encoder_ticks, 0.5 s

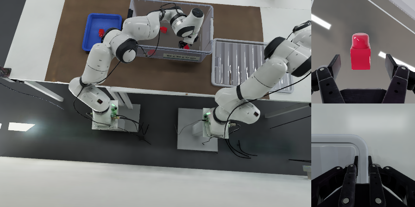R joints -34 35 -17 -94 29 137 -64, 522 -928 20, 26 -1 -97, -3 -100 0, 21. L joints -36 44 -27 -76 22 116 88, 478 -150 37, 1 2 -100, -51 86 1, 73. Camera -277 30 1180, 26 1 -97, 8 -100 1
1663,2445,1856,974,2378,3604,1320,21,1641,2547,1741,1187,2297,3369,3053,73

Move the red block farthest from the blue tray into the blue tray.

1663,2445,1856,974,2378,3604,1320,0,1641,2574,1740,1201,2296,3380,3065,74
